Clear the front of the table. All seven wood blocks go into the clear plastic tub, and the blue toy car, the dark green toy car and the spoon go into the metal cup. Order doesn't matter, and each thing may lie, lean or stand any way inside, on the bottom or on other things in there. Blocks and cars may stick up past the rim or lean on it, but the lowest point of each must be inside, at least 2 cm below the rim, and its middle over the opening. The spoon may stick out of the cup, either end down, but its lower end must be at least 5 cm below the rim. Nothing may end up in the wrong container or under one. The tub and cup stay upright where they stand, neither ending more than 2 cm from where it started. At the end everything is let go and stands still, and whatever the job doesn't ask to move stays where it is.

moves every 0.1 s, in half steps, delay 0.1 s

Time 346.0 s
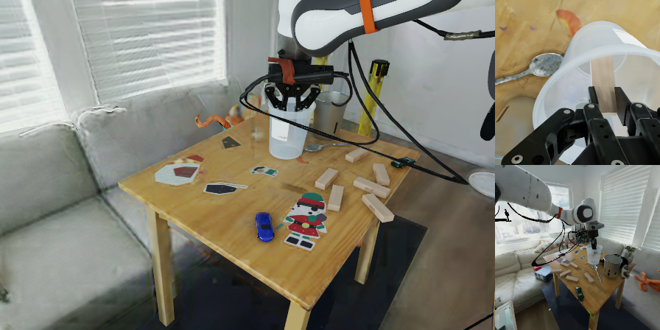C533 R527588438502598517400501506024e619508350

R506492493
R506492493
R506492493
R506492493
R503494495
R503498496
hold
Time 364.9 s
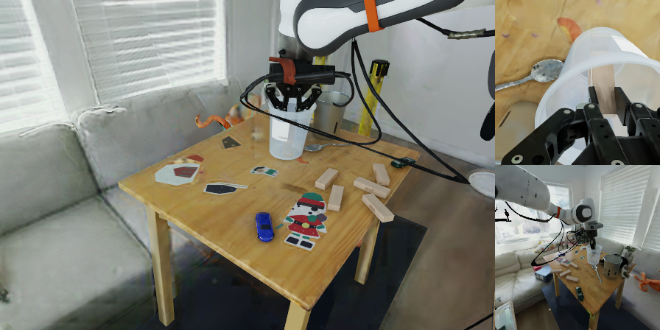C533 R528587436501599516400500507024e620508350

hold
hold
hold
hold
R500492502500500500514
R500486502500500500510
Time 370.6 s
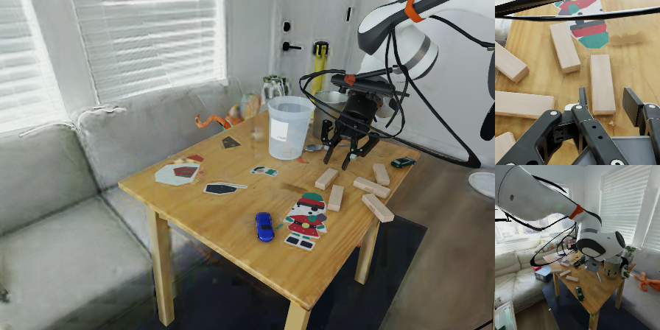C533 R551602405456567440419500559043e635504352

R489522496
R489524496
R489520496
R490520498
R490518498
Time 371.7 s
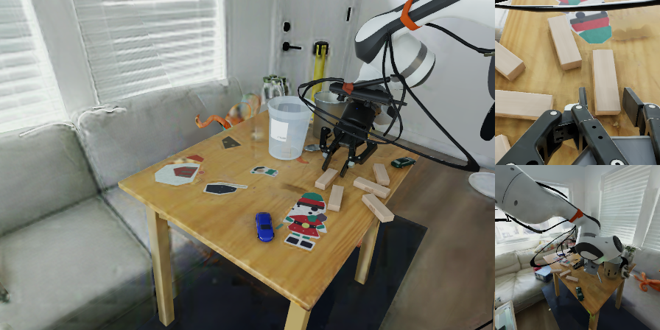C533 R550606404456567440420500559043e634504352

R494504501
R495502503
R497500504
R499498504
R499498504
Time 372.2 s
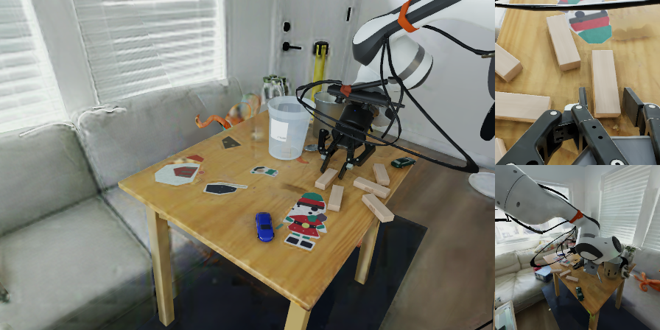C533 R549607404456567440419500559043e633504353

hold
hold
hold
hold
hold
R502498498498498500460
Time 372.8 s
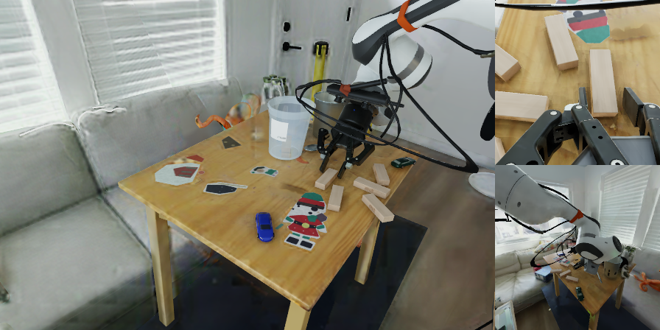C533 R549607404456567440419500559043e633505353

R502498498498498500460
R502498498498498500462
R502498498498498500471
R503498496498498500477
R503498496498498500477
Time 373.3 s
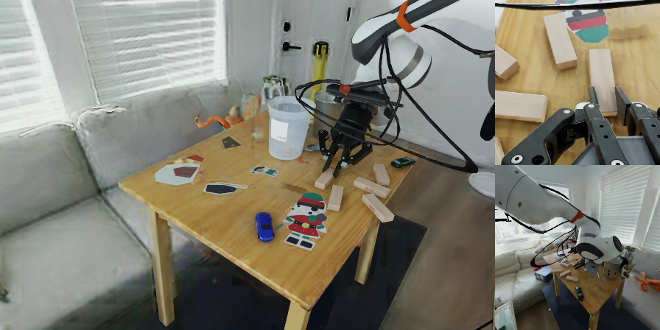C533 R549607404456567440419500559024e633505353

R503498496498498500477
R502498498
hold
hold
hold
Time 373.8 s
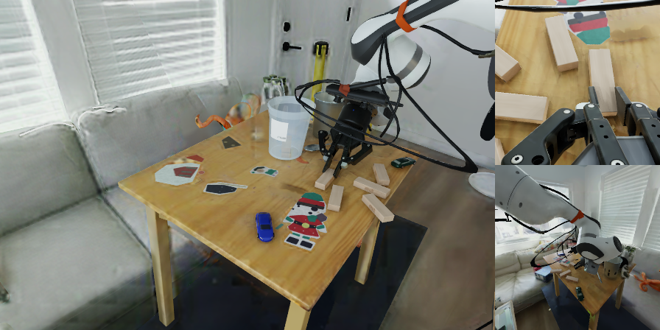C533 R549607404456566439419500558024e633505353

R509480496
R512462490
R514430491505494495490
R514402491510486492490
R505374503519480488490
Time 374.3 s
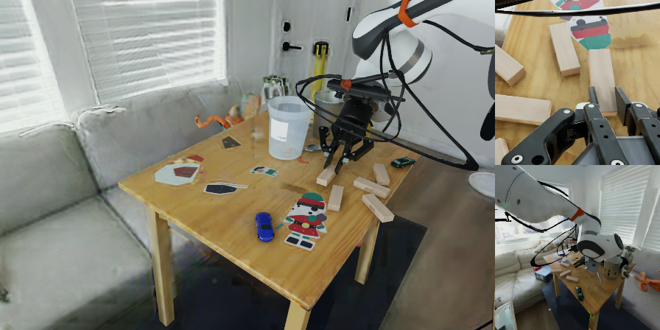C533 R549603403458566438417500556024e633504352

R495358513526474483490
R486360520533472480490
R479368524537472479490
R473386531539474479490
R469400541541474480490
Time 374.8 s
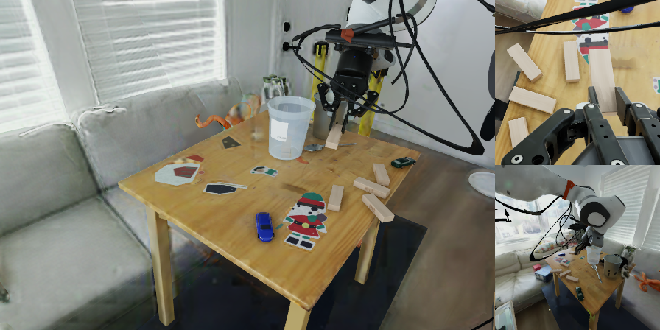C533 R549578407474579444408498540024e635503349

R463418552543476480490
R455432562545478481490
R447450569544480483490
R441462572544480484490
R440472574546482487490
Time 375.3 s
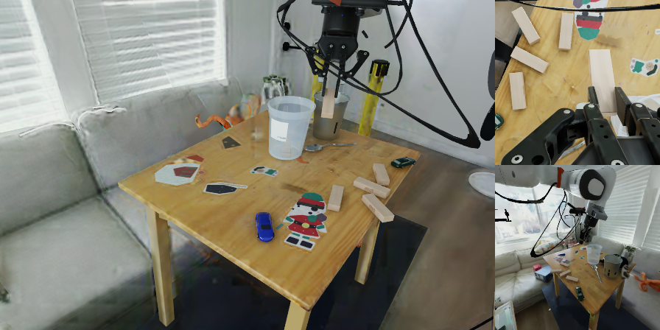C533 R544562416490593466403499524024e630504350

R438478575547482489490
R438484575549482492490
R439488571548482495490
R446492554537484497490
R452494545531486500490
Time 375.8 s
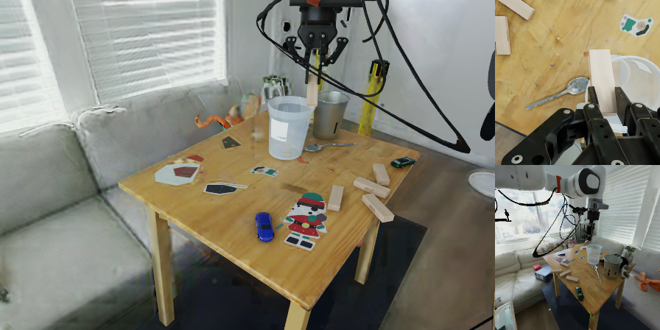C533 R536559428501600491401502514024e623508352

R457494542524488501490
R461496539522490502490
R465496534520492504490
R466496528516492503490
R467496524511494504490
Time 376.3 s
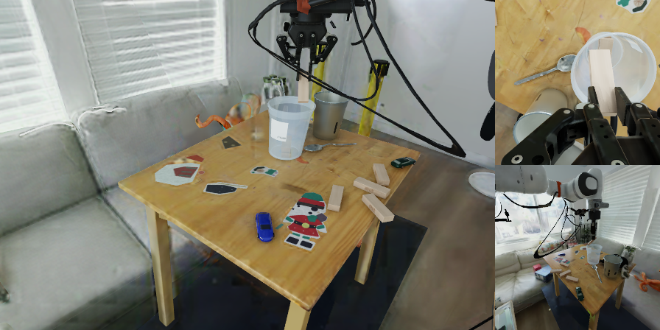C533 R533559434502600502400502510024e620509353

R467494522509494504490
R465496523507494504490
R467496524507494504490
R472496519505496503490
R479496514505496503490
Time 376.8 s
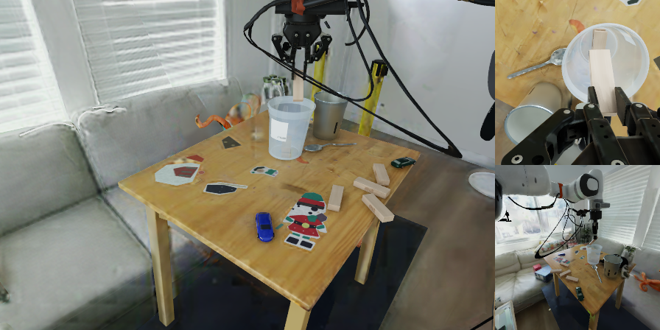C533 R530559436502600504400501509024e618511355

R484494509505496503490
R486492507505496503490
R489492506505496503490
R489492506506496501490
R489496506504496501490
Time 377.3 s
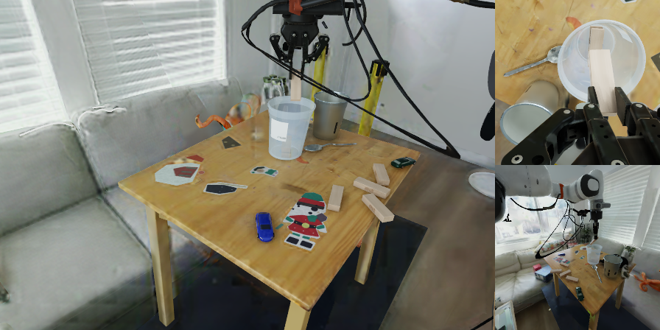C533 R529559437501600505400501508024e617512355

R489498504
R489500502
R492502500
R494502499
hold
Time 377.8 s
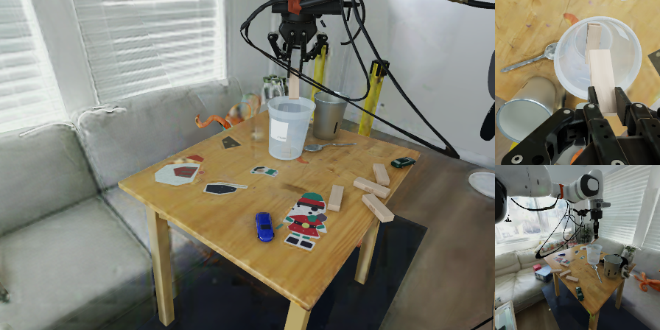C533 R528559438501600506400501507024e616512355

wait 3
R500518498
R501538496
R502568492
R504590489
R508584483
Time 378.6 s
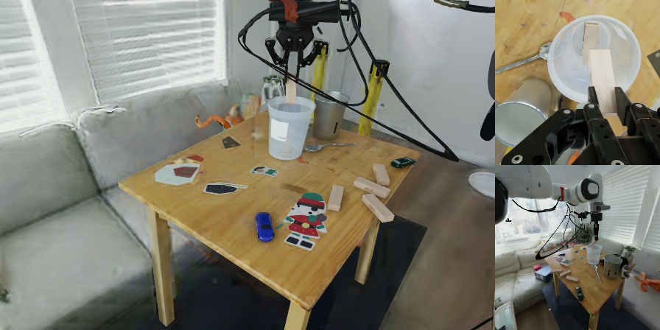C533 R526564439500600507400500506024e616512355

R512580480
R515570477
R515560477
R517550475
R519540475
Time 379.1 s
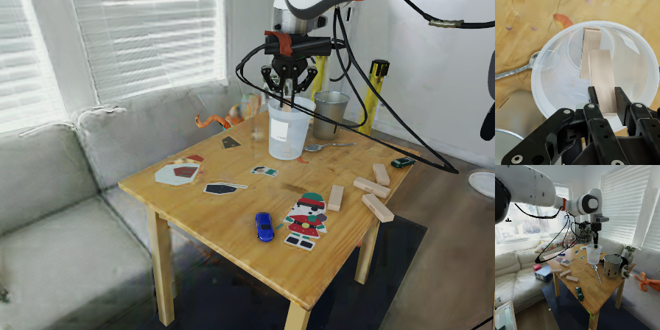C533 R525579439501600507400501505024e616512355

R519530475
R519524477
R519520479
R519516479
R519516479
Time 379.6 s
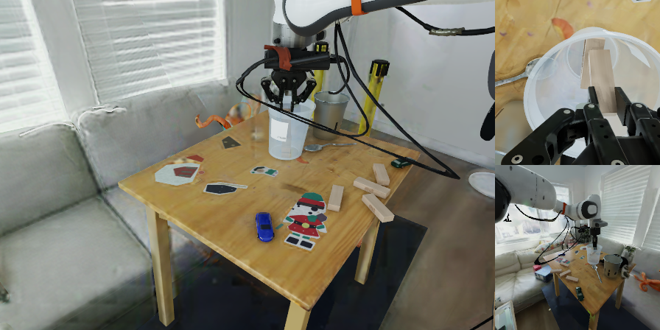C533 R525585438501600506400501504024e616512355

R518516481
R519516479
R519516479
R520516480
R520516480
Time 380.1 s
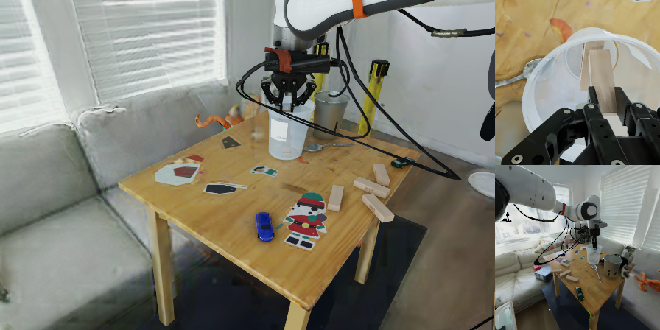C533 R524586437500600507400500504024e617511354

R520516480498506500490
R520516480498506498490
R520514480498506498490
R518514481
R513512486
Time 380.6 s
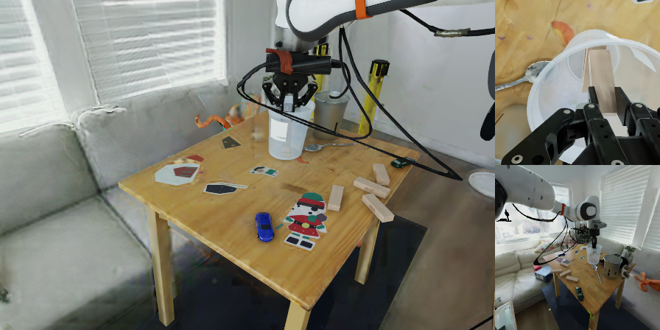C533 R526587436500600507400500506024e618510353

R507502495
R502494500
R500490502
R497490504
R497494504
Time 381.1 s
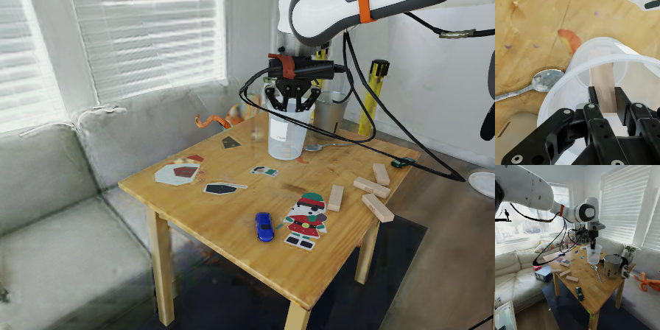C533 R527588435501600507400501507024e619509352

R497500504
R497502504
R497502504
R497502504
R497502504
R497502504
R497502504
R497502504
R497502504
R497502504
R497500504
R497498504
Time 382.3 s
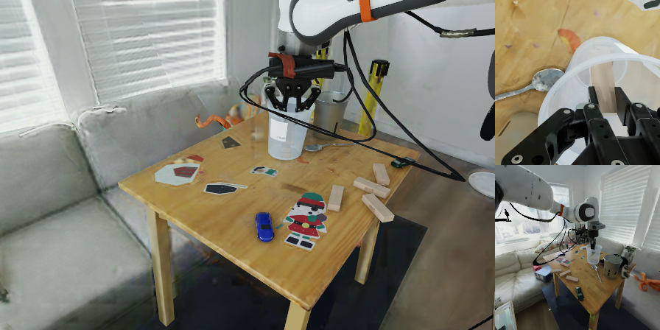C533 R527588435501600507400500507024e619509352

R497498504
hold
hold
hold
hold
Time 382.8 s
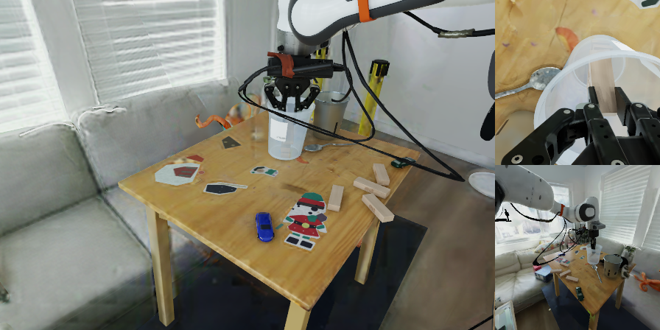C533 R527588435501600507400500507024e619510353

hold
R502492498500500500514
R502484498500500500510
R504458499500500500510
R505434497
R512414492488500500500
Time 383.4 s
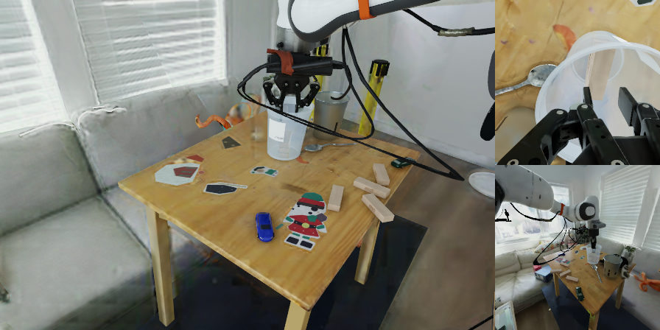C533 R526585436500600508400499507034e619510353

R515404489476500499500
R534412482461500502500
R545428479450500504500
R560458475445500507500
R571478472443498507500
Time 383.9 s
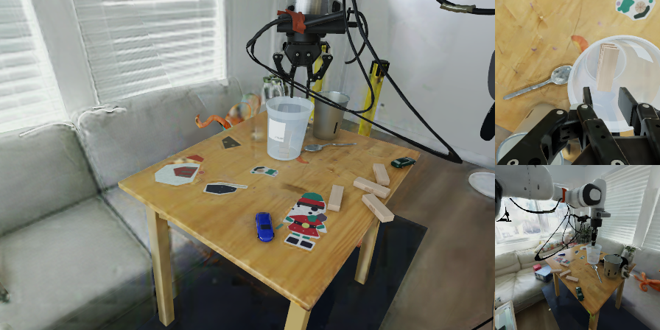C533 R531570434501600495400501510034e619511355

R550492475458498508500
R553500472460498508500
R559504463458498508500
R555504462462498507500
R562514464462498508500
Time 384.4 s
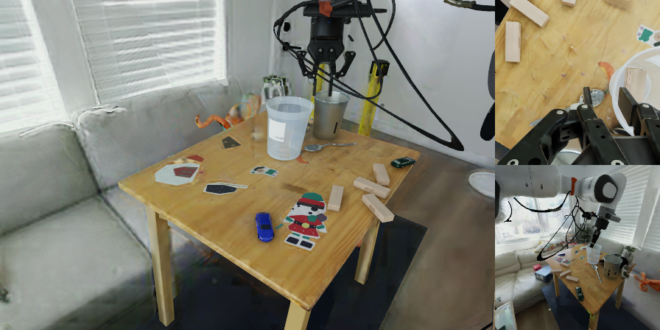C533 R546568431498594466401502511034e622512362

R569524461462500508500
R572532456460500508500
R575540454461502510500
R573546454463502511500
R574548450463502511500
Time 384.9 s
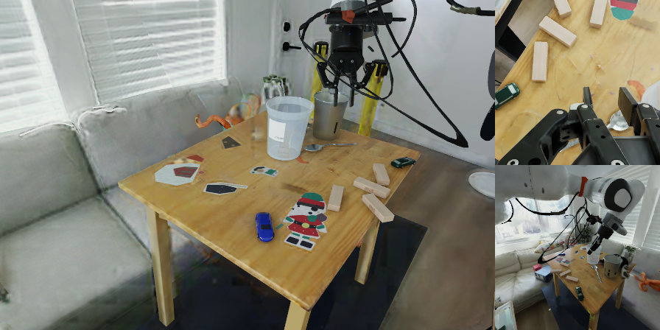C533 R559574428496585447401503512034e626512365

R554532454472502509500
R552534454474502509500
R552538454476502509500
R555544452476504509500
R546536456480504510500
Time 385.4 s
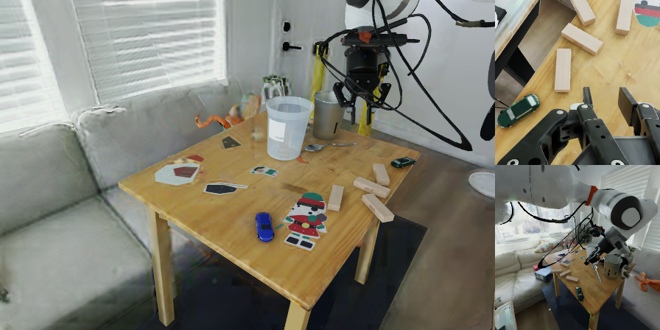C533 R570585424494575435401504513034e629512367

R541530459483504511500
R532524464488504510500
R525520466490504510500
R521516469492504511500
R516512473494506511500
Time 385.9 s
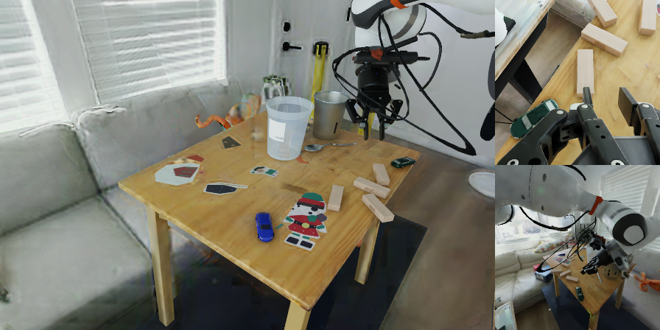C533 R578593421493569428401504513034e630512368

R507506477496506509500
R504504478498506510500
R504504480500504508500
R504506480502504509500
R506508481502504509500
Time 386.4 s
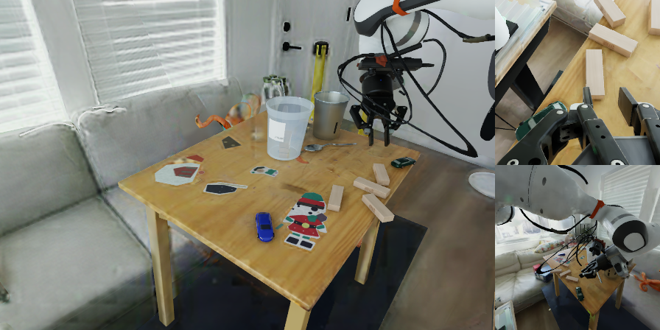C533 R581595419493567426401504514034e631512368

R508508481502504509500
R506504483500504508500
R503500484502504509500
R501496486502504509500
R498496487503504507500
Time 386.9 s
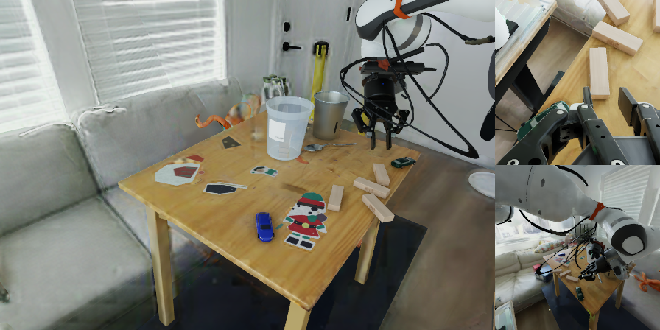C533 R582597419492566426401503514034e632512367

R498494487503504507500
R498494487503504507500
R497494487501504506500
R498496489
R497498493
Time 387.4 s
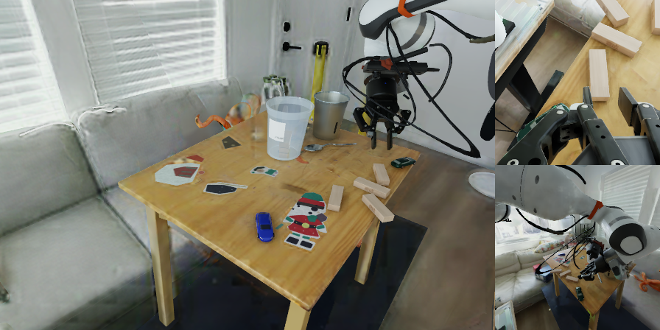C533 R582596418490567426401501515034e633511366

R498502498
R498504500
R498504502
R498502502
R497500504
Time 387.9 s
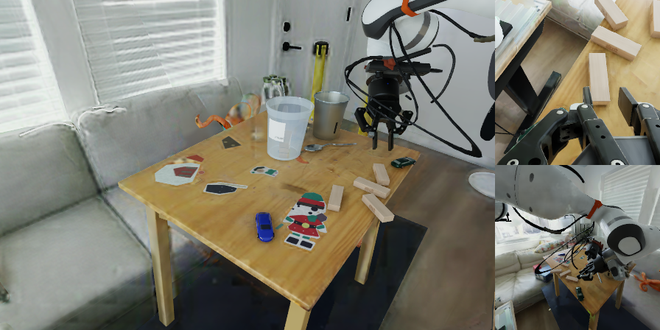C533 R582596417488567426401500516034e633510365

R497500504
R497500504
R497500504
R497500504
R499500504
R499500506
R499500506
R497512493500500500509
R494524478500500500509
R494534470500500500506
R495540466
R497536465
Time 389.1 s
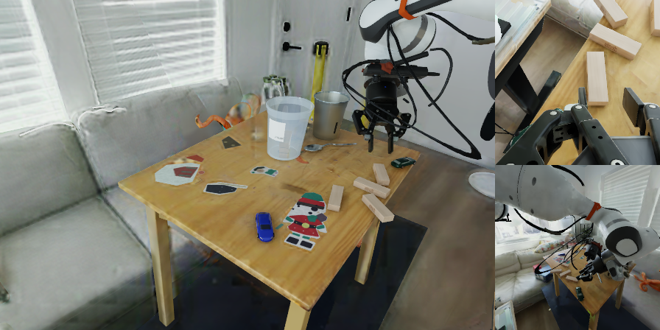C533 R581599416489567426401500516043e633510364

R500530469
R501520474
R502516478
R502514480
R502514480
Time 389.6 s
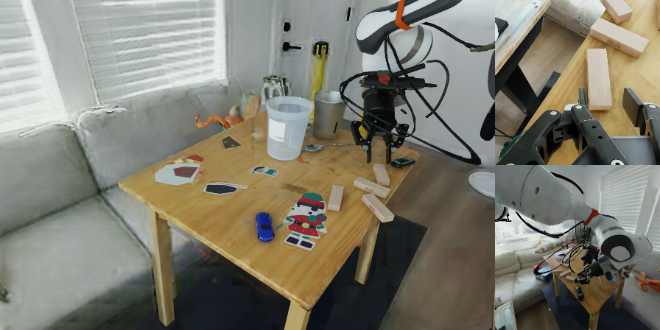C533 R580604413489566426401501516043e632510364

R502512480
R502512482
R501510484
R503506484
R503504486
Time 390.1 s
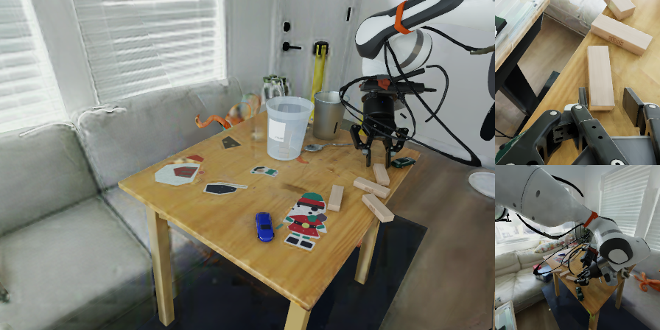C533 R580607412489567426401501516043e632510364

R503502486
R503502486
R503502486
R502500488
R500496490
R500494492
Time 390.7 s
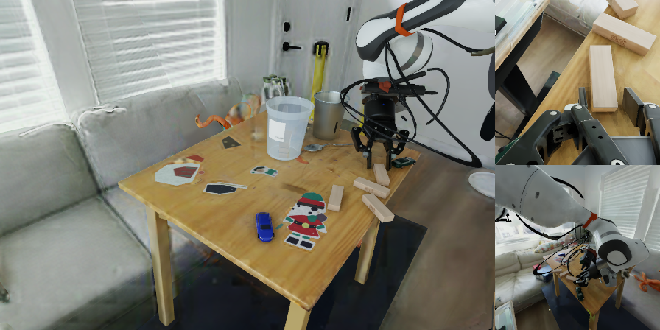C533 R581608411489566426401500516043e632509364

R499494496
hold
hold
hold
R502504502
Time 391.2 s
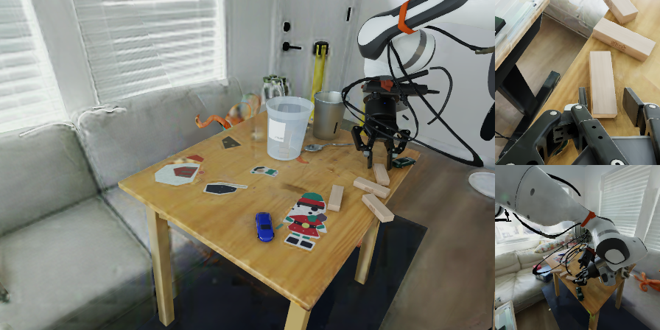C533 R580607410488567427401500515043e633509362

R502502502
hold
hold
hold
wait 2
R500502502500500498460
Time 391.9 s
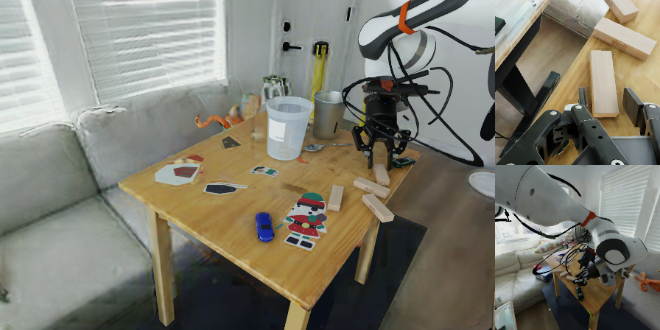C533 R581607410488567427401500516043e633509362

R500502502500500498460
R500502502500500498461
R500502502500500498470
R500502502500500498477
R500502502500500498477
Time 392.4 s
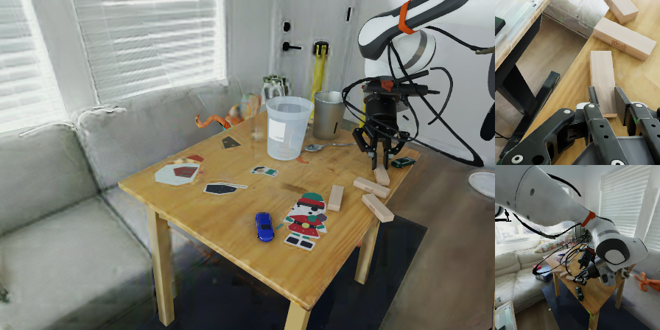C533 R581607410488567427401500516024e633509362

R500502502500500498477
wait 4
R497480504
R495458505
R479428512504498499490
R466400516506496499490
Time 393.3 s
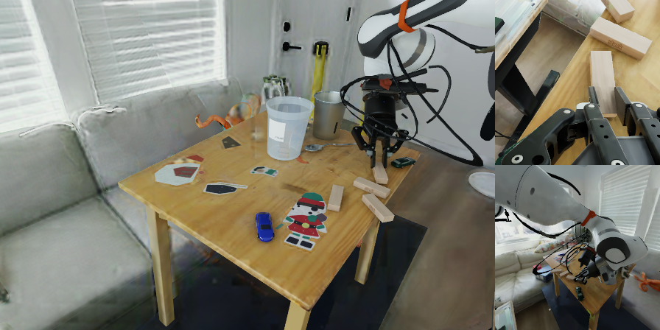C533 R580605411488568428401500517024e633508362

R444378523515494497490
R427366528521494496490
R418362532530492494490
R416364534537490491490
R421370537543490490490
